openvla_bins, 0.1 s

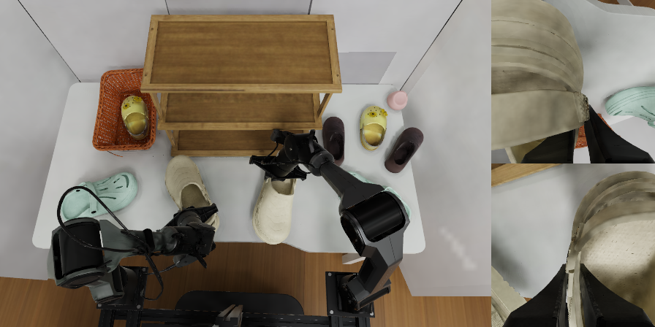R 69 37 978, -30 36 88, 93 30 20, 10. L -174 141 934, -34 -14 93, -88 40 -27, 10. Camera 1021, -1 -37 -93

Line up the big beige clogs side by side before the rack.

128 132 126 131 125 114 0 129 128 128 128 130 129 0
